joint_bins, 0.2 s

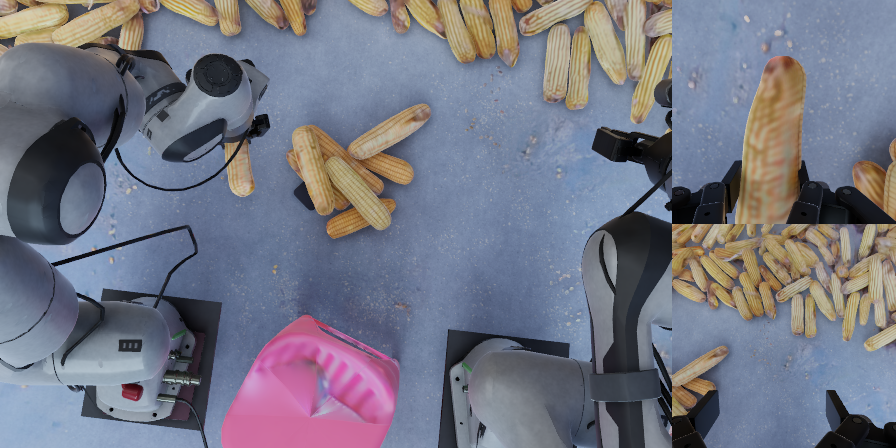R joints -4 -64 -7 -161 -2 126 -8, 350 -384 511, 49 2 -87, -1 -100 -2, 88. L joints 7 17 -18 -150 35 163 -65, 397 221 109, 1 8 -100, 33 -94 -8, 47. Camera 71 -16 1304, 15 2 -99, 11 -99 0

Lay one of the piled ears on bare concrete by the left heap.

128 128 128 128 128 128 128 254 95 144 169 133 176 155 82 22
